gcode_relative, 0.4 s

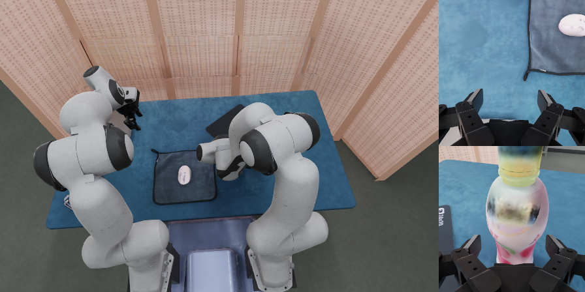R 431 -242 88, 22 -81 -54, -96 -27 0, 85. L 578 305 213, 1 -28 -96, -100 -1 -1, 73. Camera -183 -26 1176, 53 -3 -85, -6 -100 0

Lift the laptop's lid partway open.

T1 G91 G1 X-8.0 Y103.3 Z28.6 A-0.2 B-0.6 C8.6 S45.0
T2 G91 G1 X25.2 Y92.3 Z-35.6 A4.8 B-1.1 C0.1 S14.9
